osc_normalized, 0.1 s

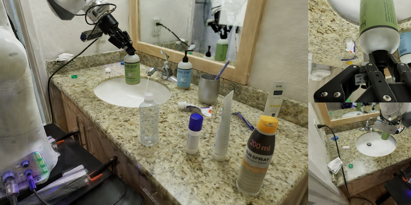R 483 92 197, 30 -63 -72, 90 43 1, 26. Camera -100 -578 400, 66 60 -45, 68 -73 1

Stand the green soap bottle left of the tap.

[0.063, 0.060, 0.000, -0.003, 0.000, 0.076, 1.00]
